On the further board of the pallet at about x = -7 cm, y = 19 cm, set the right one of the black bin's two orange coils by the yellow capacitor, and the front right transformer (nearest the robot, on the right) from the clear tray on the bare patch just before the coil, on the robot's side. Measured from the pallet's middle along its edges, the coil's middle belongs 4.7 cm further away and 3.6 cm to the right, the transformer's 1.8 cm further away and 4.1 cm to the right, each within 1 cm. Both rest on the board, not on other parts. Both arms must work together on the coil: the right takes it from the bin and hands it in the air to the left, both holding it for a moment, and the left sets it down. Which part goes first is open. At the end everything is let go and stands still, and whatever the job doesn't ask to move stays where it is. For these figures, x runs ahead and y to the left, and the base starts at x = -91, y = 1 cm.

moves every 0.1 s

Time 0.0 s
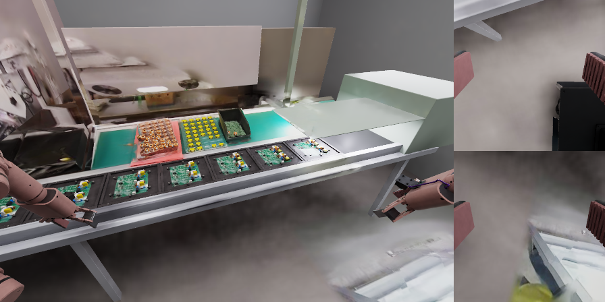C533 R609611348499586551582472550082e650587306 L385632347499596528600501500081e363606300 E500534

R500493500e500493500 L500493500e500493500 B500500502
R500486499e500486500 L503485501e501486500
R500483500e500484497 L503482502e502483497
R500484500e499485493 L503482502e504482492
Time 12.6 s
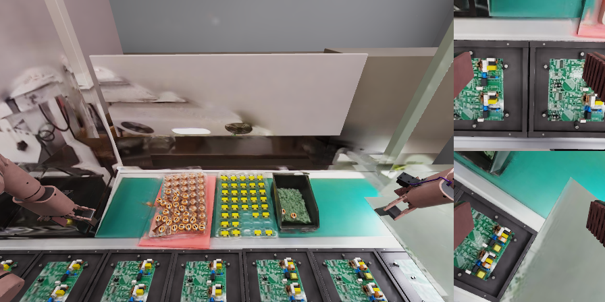C533 R609609348499586550582472550082e651585307 L385630347499596528600501500081e363605301 E500534

B519499506
B515500505
B510500503
B505500502
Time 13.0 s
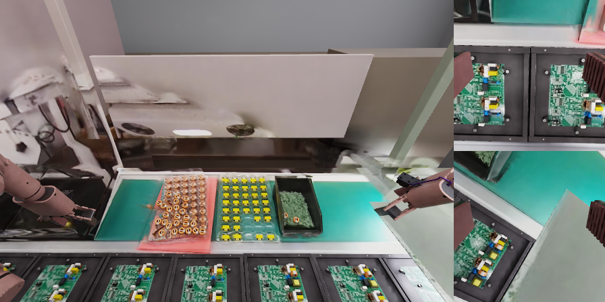C533 R609609348499586550582472550082e651585307 L385630347499596528600501500081e363605301 E500534

hold
hold
hold
E500612
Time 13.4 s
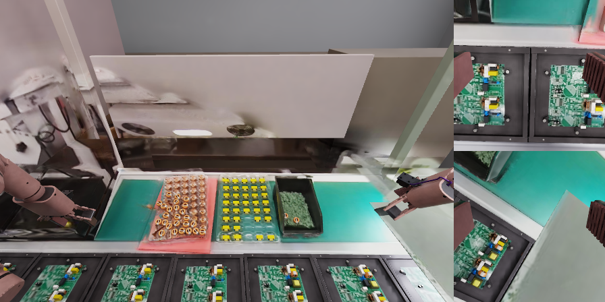C533 R609609348499586550582472550082e651585307 L385630347499596528600501500081e363605301 E500534

E500612
E500566
E500516
hold
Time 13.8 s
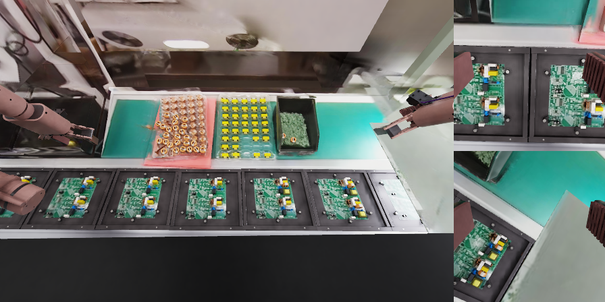C555 R609604346498586550582472550082e650580305 L385625344499596528600501501081e363599298 E500556

hold
R500493500e500493500 L500492500e500492500
R500486500e500486500 L500485500e500485500
R500490501e499491497 L500490501e501489497
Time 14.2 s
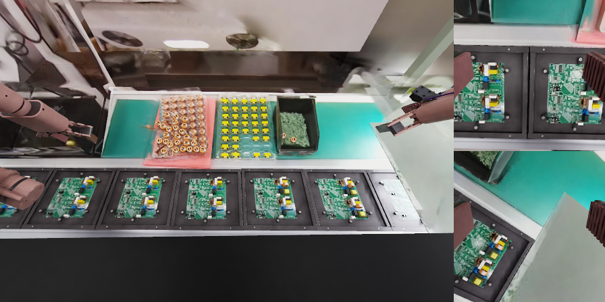C555 R608601346498586550582472551082e651577307 L386622344499596528600500501081e362597301 E500556

R500496501e499498494 L500496501e502495492
Re498501493 Le502497490
Re498502492 Le502497490
Re498502492 Le502497489
Re498502492 Le502497489
Re498502492 Le503497489
Re498502492 Le503497489
Re498502492 Le502497489
R496505502500500500491
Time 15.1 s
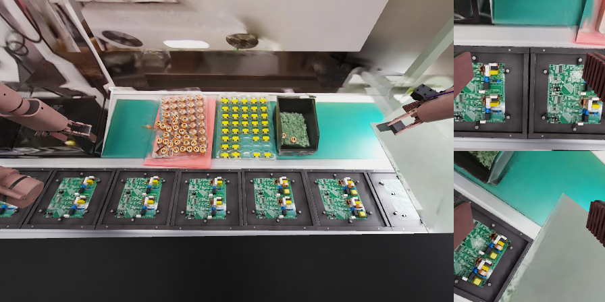C555 R608600346498586550582472550081e651576307 L385622344499596528600501501081e362597301 E500556

R491509505499500501491
R482519511498500501485e503499495
R474527516498500501490e500502496
R471534518497500501486
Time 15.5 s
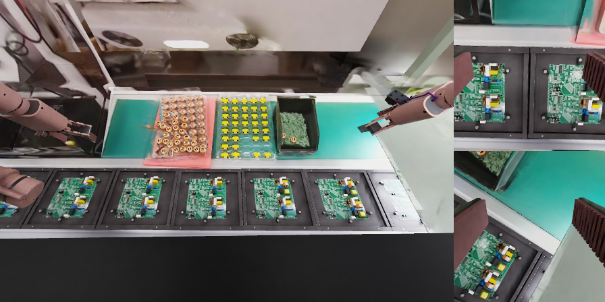C555 R602608351498587549582474551065e651577306 L385622344499596528600501501081e362597301 E500556

R464539521496500502491
R462540522496500502486
R461540522497499502491
R462540522497500502488
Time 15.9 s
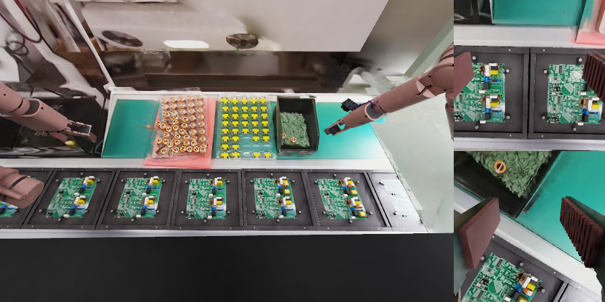C555 R584627362494590544583480552047e636590307 L385622344499596528600501501081e362597301 E500556

R463540522496500502493
R467539519497499502500
R474538518497500501500
R483536516
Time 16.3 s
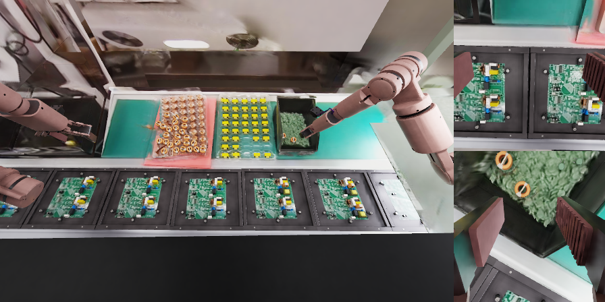C555 R571644371492591541583483553042e625597306 L385622344499596528600501501081e362597301 E500556

R490535514
R496531512
R497526510
R498518507
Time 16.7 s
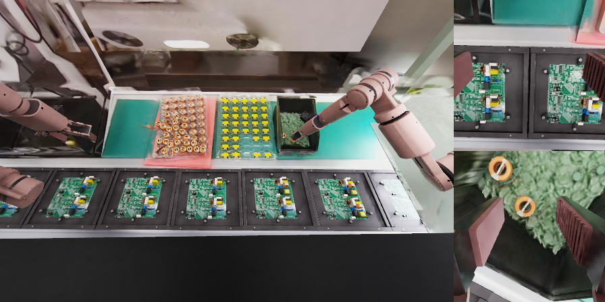C555 R568654377492591541583483553042e621600304 L385622344499596528600501501081e362597301 E500556

R499511503
R500505501
hold
hold
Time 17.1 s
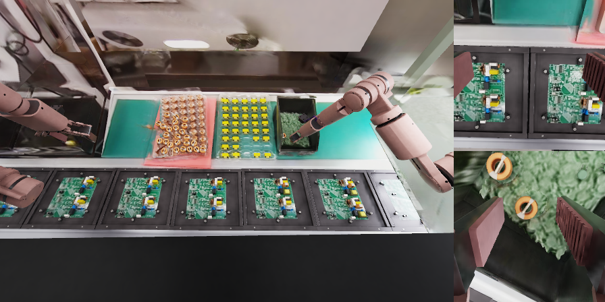C555 R568657378492591541583484553042e621601303 L385622344499596528600501501081e362597301 E500556

hold
R500502500500500501488
R499504500500500501488
R499508500500500500491
R499510501
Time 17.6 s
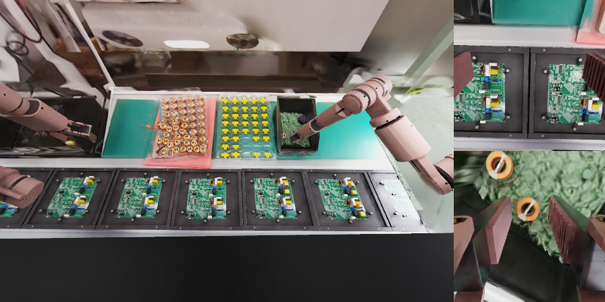C555 R568659378491591541583484553030e621602303 L385622344499596528600501501081e362597301 E500556

R500510501
R500510502
R499509502
R499506502
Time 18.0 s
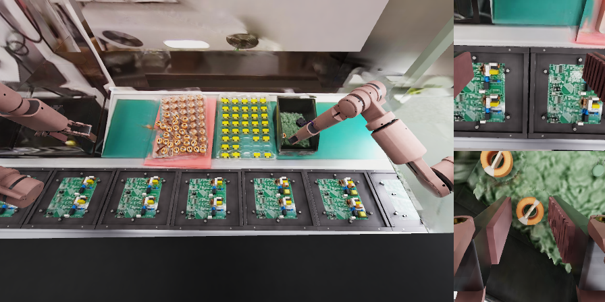C555 R567664379491591541583484553030e620603302 L385622344499596528600501501081e362597301 E500556

R500503501
R500502501
hold
hold
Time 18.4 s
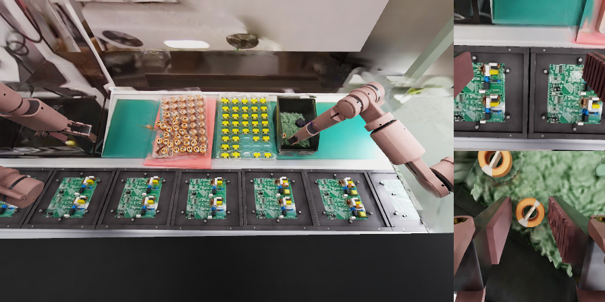C555 R567665380492591541583484553030e619603301 L385622344499596528600501501081e362597301 E500556

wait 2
R500500500500500500493
R500500500500500500493
R500499500500500500487
R500499500500500500487
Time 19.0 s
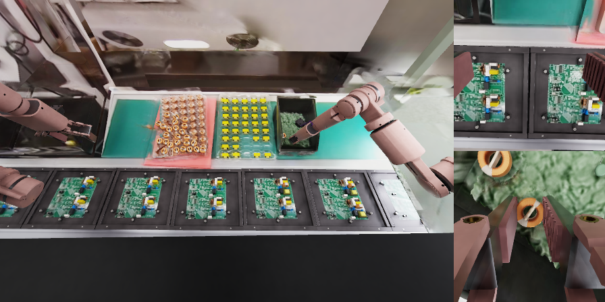C555 R567665380492591541583484553019e619603301 L385622344499596528600501501081e362597301 E500556

R500500500500500500488
R500500500500500500489
R500500500500500500493
R500500500500500500493
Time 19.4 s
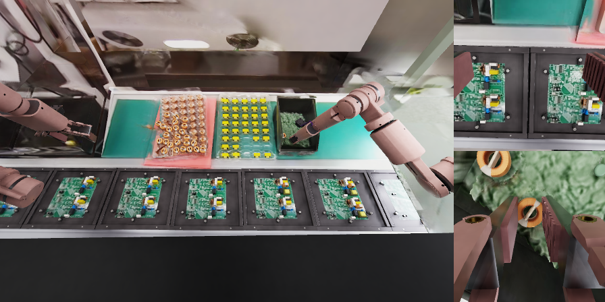C555 R567665380492591541583484553018e619603301 L385622344499596528600501501081e362597301 E500556

R500499500500500500493
hold
R500497499 L505500501501501498495
R500495498 L510499502501502495495
R499490497 L521498503502503490490e487499493
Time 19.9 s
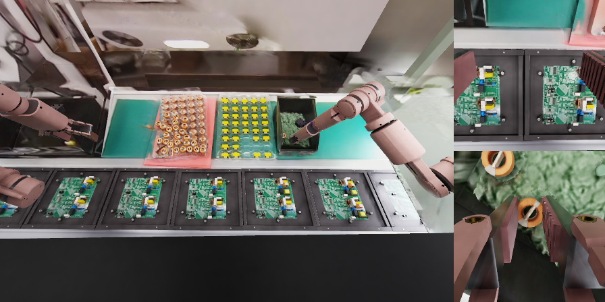C555 R567664379492591541583484553019e620603302 L389621345506595530600494498076e362597300 E500556

R499486496 L531498505503505486493e485501489
R497478493 L536498505503507483491
R495471490 L541497506504507480494
R493465488 L541496506504506479491
